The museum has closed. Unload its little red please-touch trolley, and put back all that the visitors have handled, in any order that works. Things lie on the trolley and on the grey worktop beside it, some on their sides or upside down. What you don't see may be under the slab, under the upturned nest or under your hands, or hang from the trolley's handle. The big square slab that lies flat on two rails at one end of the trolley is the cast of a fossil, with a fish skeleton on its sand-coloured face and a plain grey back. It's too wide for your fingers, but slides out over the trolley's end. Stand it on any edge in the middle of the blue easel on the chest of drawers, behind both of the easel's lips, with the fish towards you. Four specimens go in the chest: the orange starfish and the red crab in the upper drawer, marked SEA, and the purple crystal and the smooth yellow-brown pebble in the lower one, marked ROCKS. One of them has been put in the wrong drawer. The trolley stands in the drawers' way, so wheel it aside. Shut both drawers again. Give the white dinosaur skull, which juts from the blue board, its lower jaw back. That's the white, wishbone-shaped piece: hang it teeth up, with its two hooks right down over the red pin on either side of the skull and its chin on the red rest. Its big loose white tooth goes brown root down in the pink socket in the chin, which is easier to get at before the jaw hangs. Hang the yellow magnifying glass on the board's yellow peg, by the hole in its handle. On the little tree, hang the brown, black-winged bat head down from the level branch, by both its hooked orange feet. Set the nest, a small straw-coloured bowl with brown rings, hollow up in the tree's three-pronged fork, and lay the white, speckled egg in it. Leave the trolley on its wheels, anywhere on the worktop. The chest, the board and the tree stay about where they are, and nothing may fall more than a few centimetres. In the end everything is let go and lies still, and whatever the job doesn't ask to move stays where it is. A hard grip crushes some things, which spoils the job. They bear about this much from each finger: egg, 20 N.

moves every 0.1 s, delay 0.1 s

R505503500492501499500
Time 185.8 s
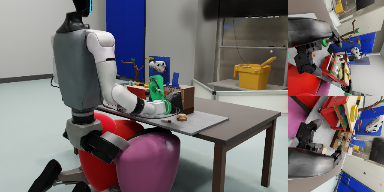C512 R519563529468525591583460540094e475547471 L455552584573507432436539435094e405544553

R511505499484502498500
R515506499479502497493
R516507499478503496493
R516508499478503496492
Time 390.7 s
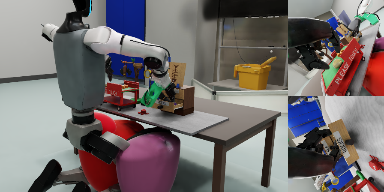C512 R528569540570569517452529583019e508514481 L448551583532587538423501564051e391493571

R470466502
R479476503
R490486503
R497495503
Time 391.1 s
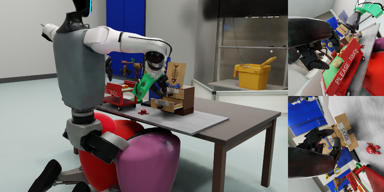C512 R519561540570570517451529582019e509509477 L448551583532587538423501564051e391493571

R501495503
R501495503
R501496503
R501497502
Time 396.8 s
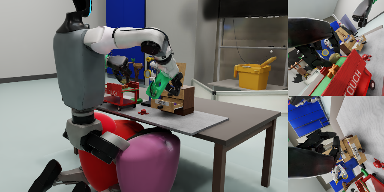C512 R534556519571568520451527583000e505501463 L474552574540583539424507564033e407504578

R505505486 L533504477505502496490e527524500
R500505493 L531505479505502496490e526524498
R500505495 L531506480505502497490
R500505495 L533504482506502497490
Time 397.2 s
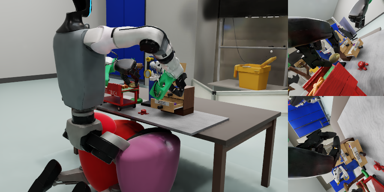C512 R537556515570568520450527583000e505500462 L485555565544581540426508566033e417511578

R500505495 L532506481506503498490
R500504496 L533508482506503499490
R500503498 L534511483506503500490
R500501499 L533510485506502500490
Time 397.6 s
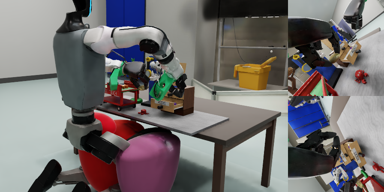C512 R537557514570569519451527583000e505501461 L496558558546578542428506569033e428517575

L532509490506502500490
L530507494505502500490
L527506495504502500490
L522504496503501500490
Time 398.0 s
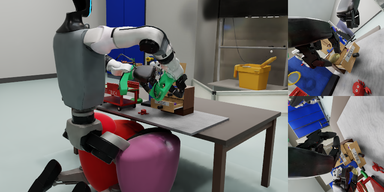C512 R537557514570569519451527583000e505501461 L507561554547576544429503570033e439520570

L518503496
L513504498
L510505499
L507505500
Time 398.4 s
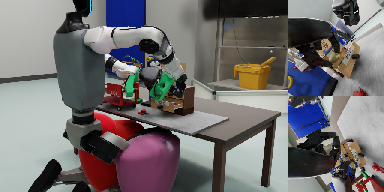C512 R537557514570569519451527583000e505501461 L513563554546576546429501570033e444521565

L506506499
L505507498
L505508498
L504506498
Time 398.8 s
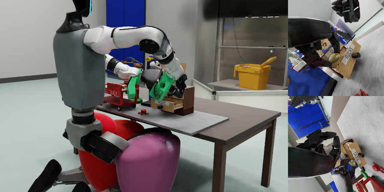C512 R537557514570569519451527583000e505501461 L515565554547575546429502570033e446522563

L503503498
L501501497
L501501496
L501500495
